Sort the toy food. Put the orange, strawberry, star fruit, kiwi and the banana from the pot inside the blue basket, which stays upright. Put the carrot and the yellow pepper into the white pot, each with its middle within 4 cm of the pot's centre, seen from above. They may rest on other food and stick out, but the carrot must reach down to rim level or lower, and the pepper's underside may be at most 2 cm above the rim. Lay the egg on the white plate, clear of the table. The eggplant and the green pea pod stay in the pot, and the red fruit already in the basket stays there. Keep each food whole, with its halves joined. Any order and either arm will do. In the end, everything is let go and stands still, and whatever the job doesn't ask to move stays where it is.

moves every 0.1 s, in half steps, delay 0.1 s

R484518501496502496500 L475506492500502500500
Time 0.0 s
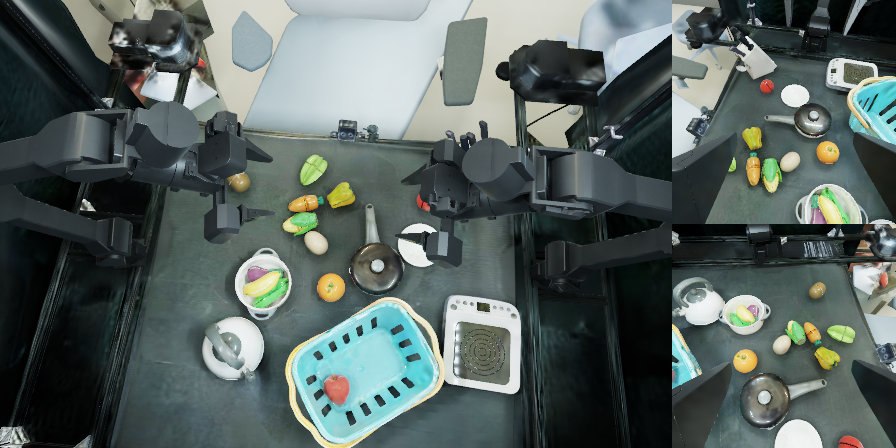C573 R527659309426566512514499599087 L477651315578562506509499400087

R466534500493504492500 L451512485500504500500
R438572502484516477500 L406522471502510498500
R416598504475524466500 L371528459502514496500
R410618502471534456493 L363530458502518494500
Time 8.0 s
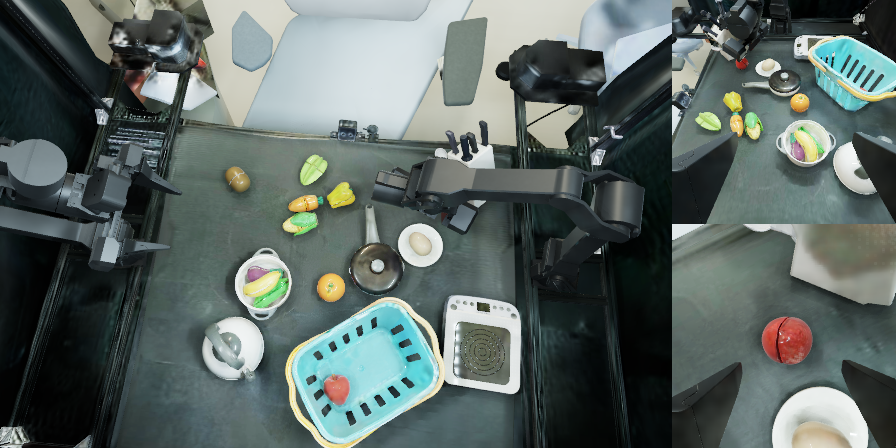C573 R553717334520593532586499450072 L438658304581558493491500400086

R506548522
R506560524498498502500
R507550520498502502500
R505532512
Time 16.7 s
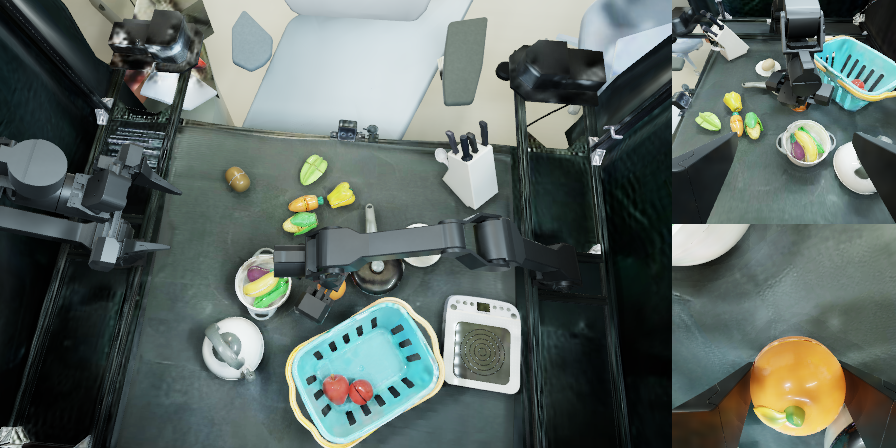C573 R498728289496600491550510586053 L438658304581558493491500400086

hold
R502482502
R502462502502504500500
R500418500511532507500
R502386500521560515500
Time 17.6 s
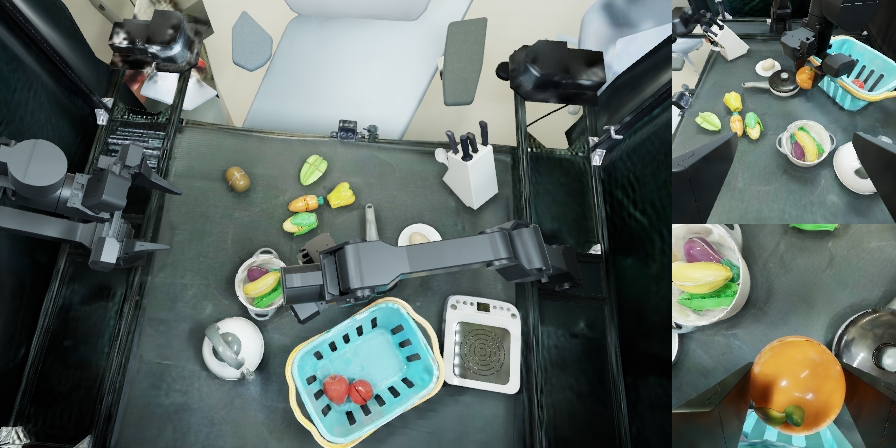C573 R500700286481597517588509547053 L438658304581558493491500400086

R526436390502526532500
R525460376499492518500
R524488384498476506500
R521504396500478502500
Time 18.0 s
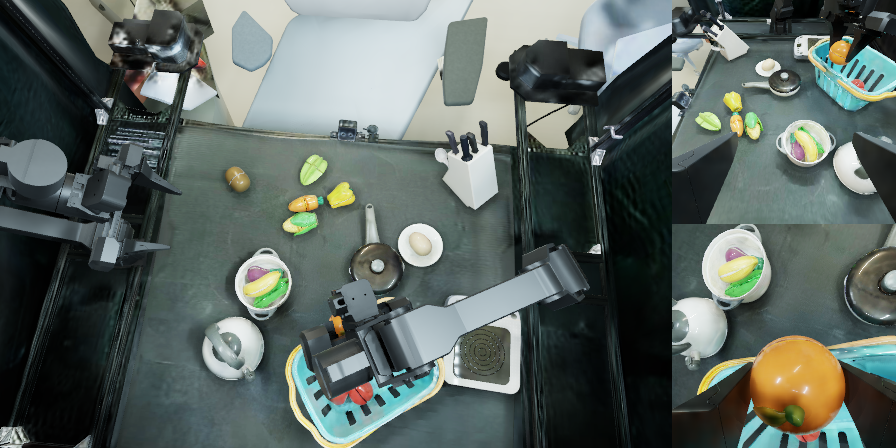C573 R505689264466591523590525536053 L438658304581558493491500400086

R518516437502484496500
R514522465505490492500
R505514492504496494500
R502504498
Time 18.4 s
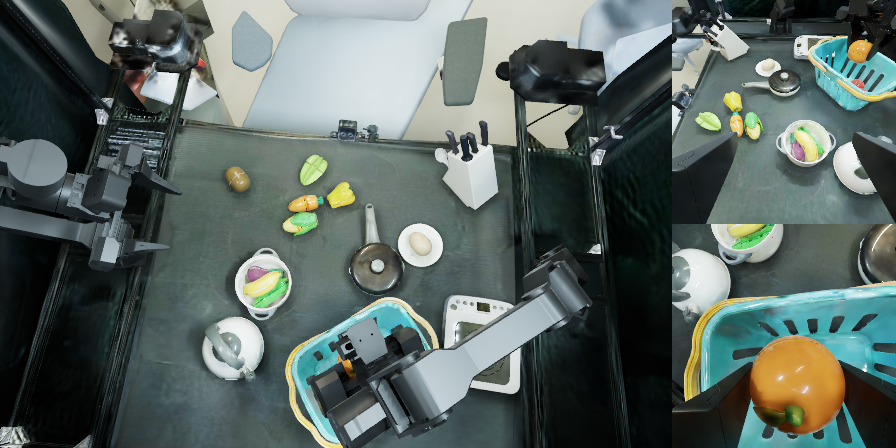C573 R508692252466592522587521545053 L438658304581558493491500400086

hold
hold
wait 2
R500520498
R498542500
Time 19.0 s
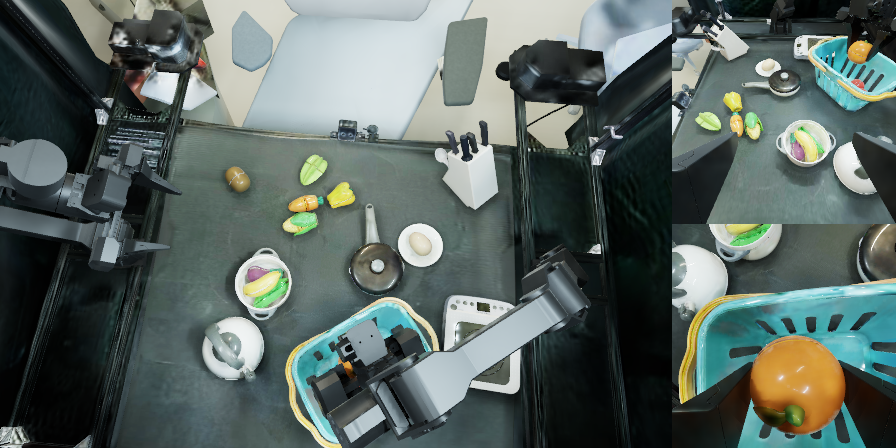C573 R508693252467592522587521545053 L438658304581558493491500400086

R498588498502500498500
R498620502504502496500
R498626500
R498612500
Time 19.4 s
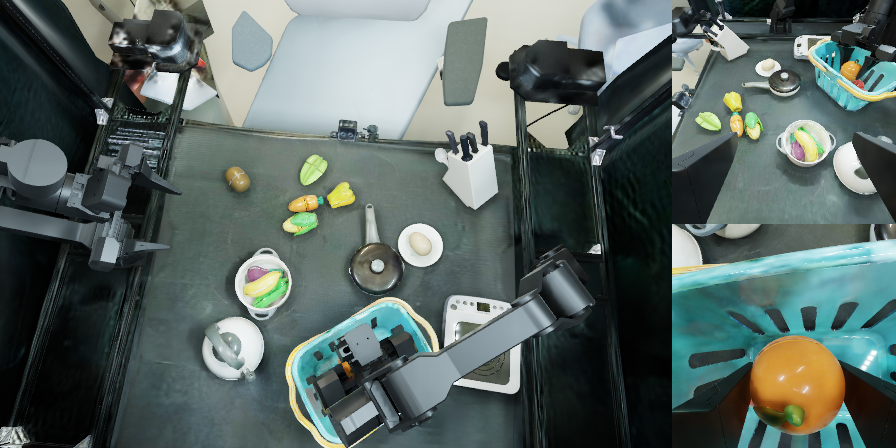C573 R508711252468592523587518545053 L438658304581558493491500400086

R498576498
R498548500
R500518498500500500516
R500508502502500500516
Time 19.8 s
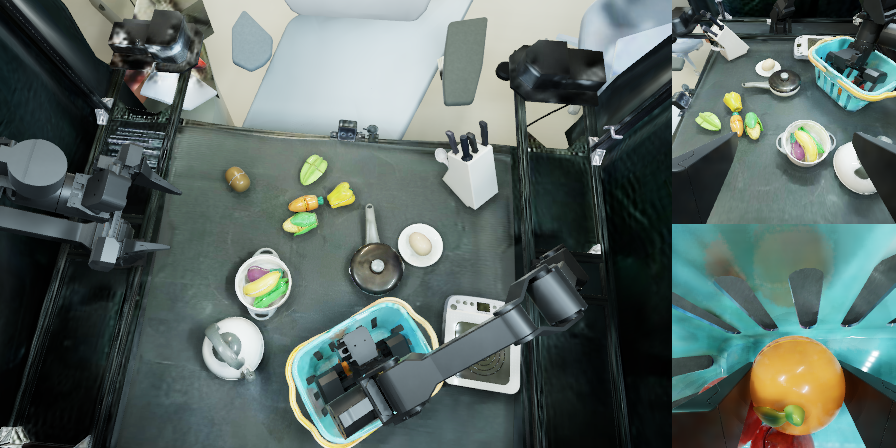C573 R508725252469592523587518545056 L438658304581558493491500400086

R500502500500500500510
hold
hold
hold
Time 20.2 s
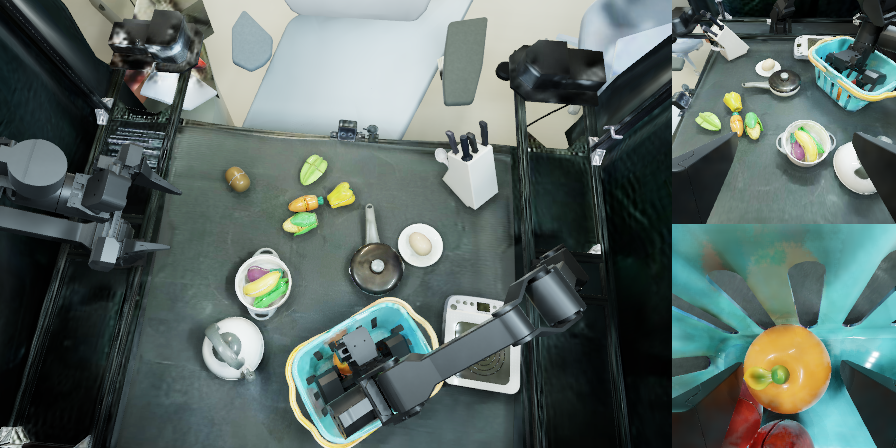C573 R508725252469592524587518545069 L438658304581558493491500400086

hold
R500478500 L501512518500490502500
R500454500 L505524536500480506500
R500406502500498502500 L507554570500464522500
R506374504500496500500 L509574596498450532500
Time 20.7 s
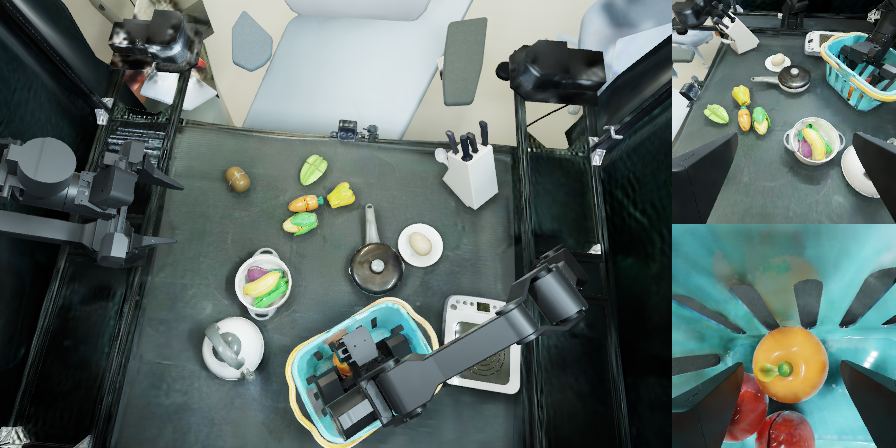C573 R508719252469592524587518545069 L439661309580561501501500400086

R528364522498478504500 L508594608493446543500
R551378542498460506500 L505600604487450547500
R573396561499444514500 L503606602482454551500
R585408572503438518500 L503608594478460552500
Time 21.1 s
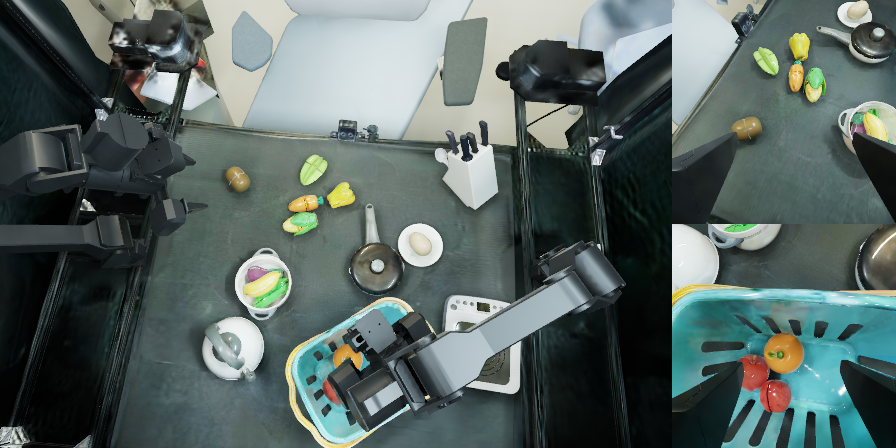C573 R515694258462591516577521561069 L440680329554582521536500407086

R594418578510434525500 L500614590475466548500
R596420579516432531500 L502614586475470542500
R598424581523436536500 L505608566480478531500
R598426583529440540500 L508600550484484523500
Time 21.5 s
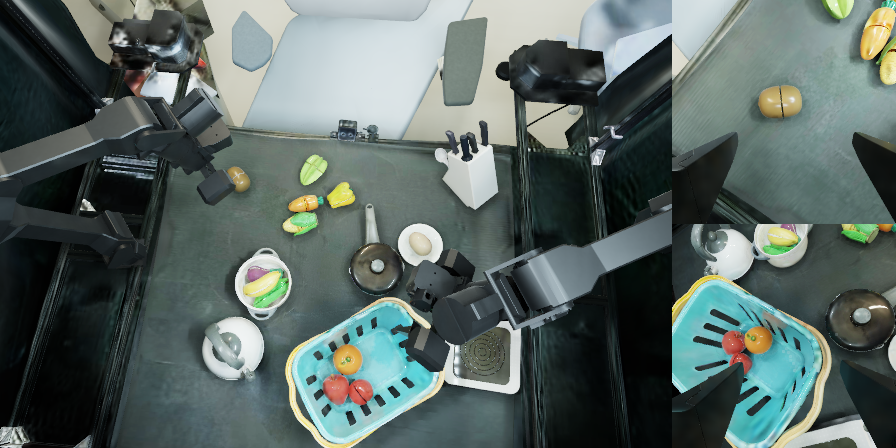C573 R533677273443582499537527589069 L441703346520597513557500418086

R602432583535456540500 L506574528491492513500
R604438587539470539500 L503550514496498506500
R598450581536488531500 L502524502
R590460578532500524500 L500508500
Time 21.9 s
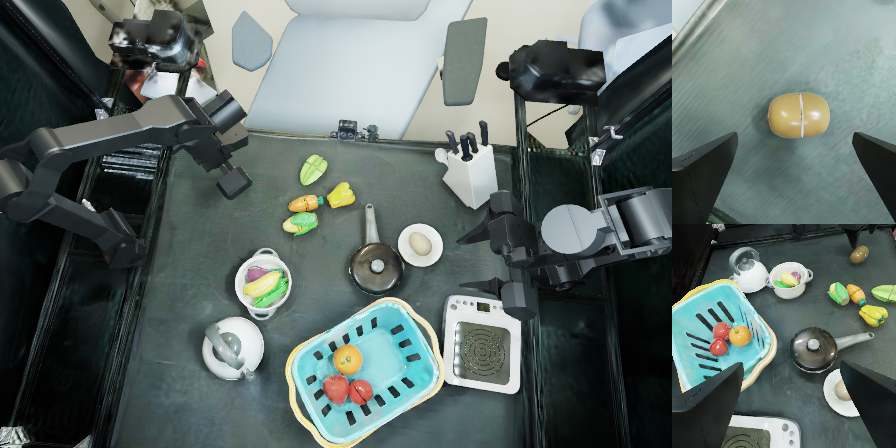C573 R553663290424565496504511599069 L442716351511599508561500421086

R564474556519510513500
R543486535506512506500
R521490515502508502500
R506498506
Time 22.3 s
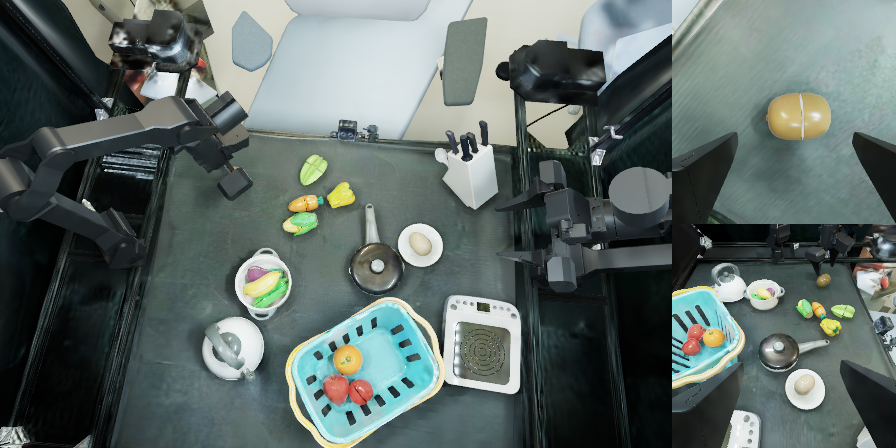C573 R565658300419558507509500600069 L442716351511599508561500421086

hold
hold
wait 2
L504516500
L506532500
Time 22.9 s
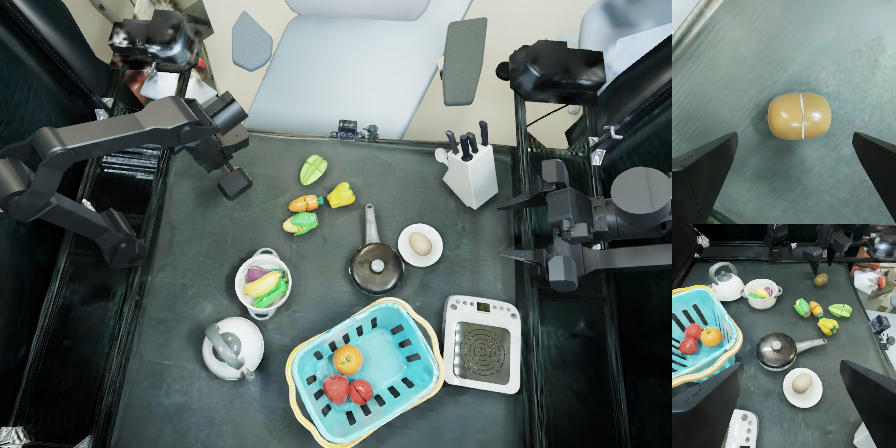C573 R565658300419558508509499600069 L442717351511599508561500421086

L510552501
L510564503498502500500
L508552503
L504532502
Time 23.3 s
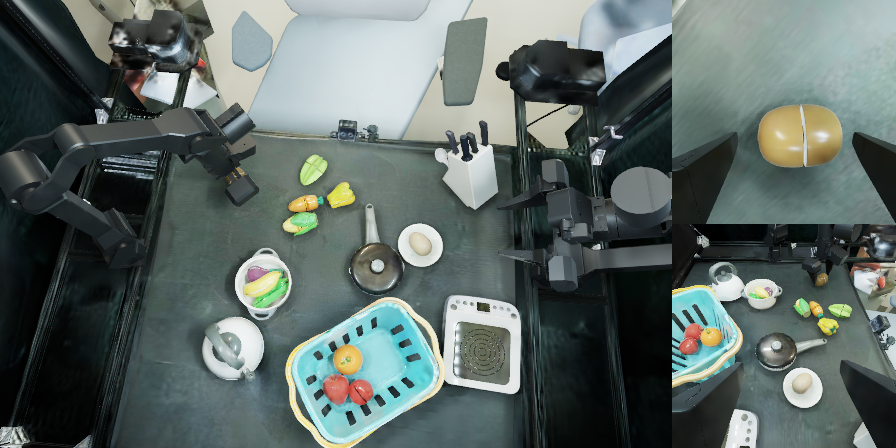C573 R565658300419558508509499600069 L443727352510599508560500420086

L504514500500500498461
L500508500500500500461
L500502500500500500475
L500502500500500500493
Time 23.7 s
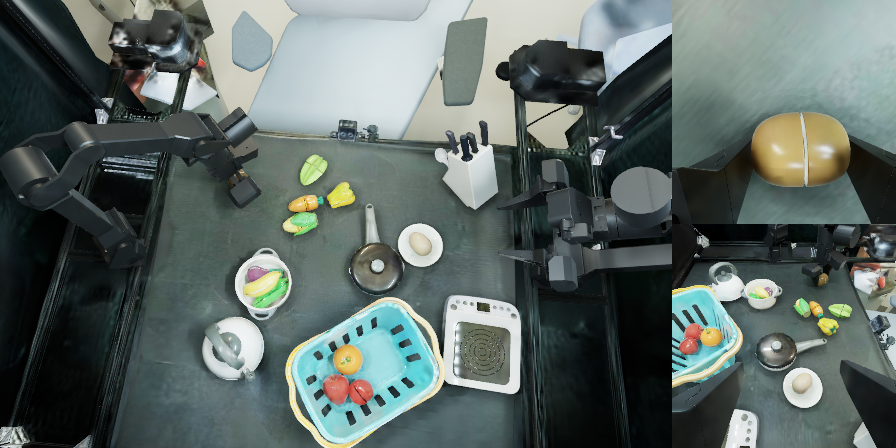C573 R565658300419558508509499600069 L444730352511599508560500420055

L500502498500500500494
L500500498500500500494
L500480496500502500494
L504458494502504500504
L530430466506522494500
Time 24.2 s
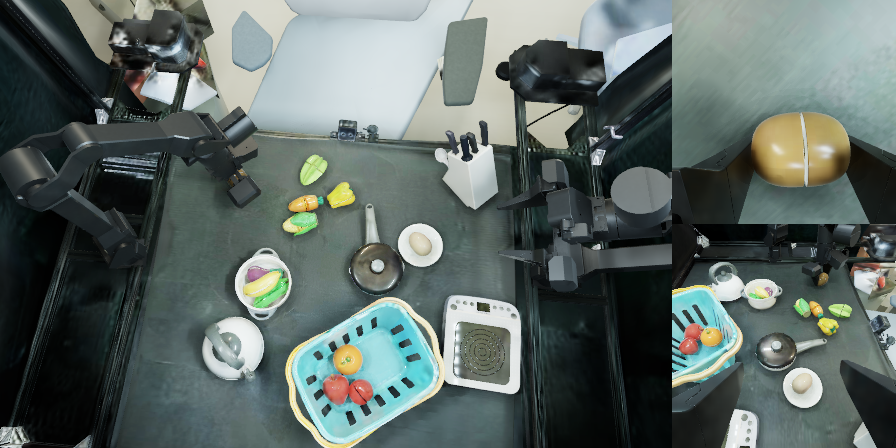C573 R565658300419558508509499600069 L444728352511599508560500420054

L547418434508538493500
L570418413509550489500
L577428402509554487500
L583438394509556483500
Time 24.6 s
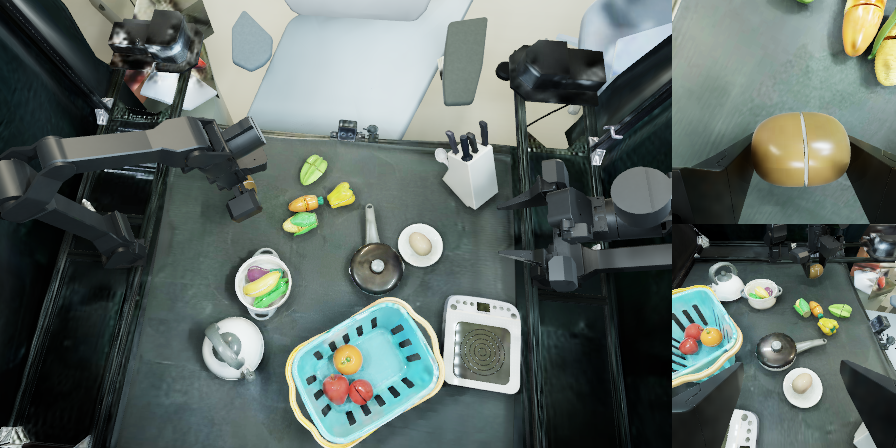C573 R565658300419558508509499600069 L454713338518598508537501407054

L585442394509556481500
L586448392509554481500
L588448391509552479500
L588454387508548477500
